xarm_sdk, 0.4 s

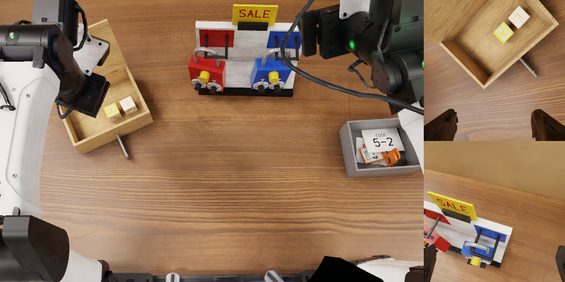R 419 -163 358, 77 22 -60, 27 -96 0, 90. L 338 265 231, 19 10 -98, -32 -93 -16, 54. Camera 12 24 910, 33 0 -94, -2 -100 -1
right.set_servo_cartesian([419.1, -163.3, 358.5, -180.0, -52.9, 15.6])
right.set_gripper_position(839)
left.set_servo_cartesian([338.1, 264.6, 231.5, -170.6, -8.5, -20.1])
left.set_gripper_position(504)

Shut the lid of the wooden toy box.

right.set_servo_cartesian([419.0, -163.2, 358.5, -180.0, -52.9, 15.7])
right.set_gripper_position(850)
left.set_servo_cartesian([367.2, 278.4, 258.7, -173.4, -18.6, 3.0])
left.set_gripper_position(509)
